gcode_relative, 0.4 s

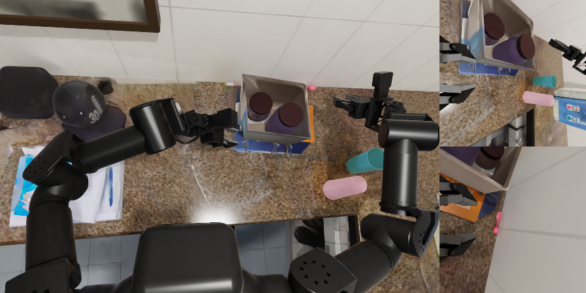R 565 -556 218, 67 18 -72, 22 -98 -4, 48. L 414 -141 227, 3 -76 -64, -100 2 -6, 36. Camera 161 -7 992, 27 -11 -96, -3 -99 11

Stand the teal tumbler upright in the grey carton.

T1 G91 G1 X-36.3 Y-46.7 Z-1.9 A-3.1 B5.0 C7.3 S63.4
T2 G91 G1 X-20.4 Y42.0 Z4.7 A0.1 B1.2 C3.7 S45.0
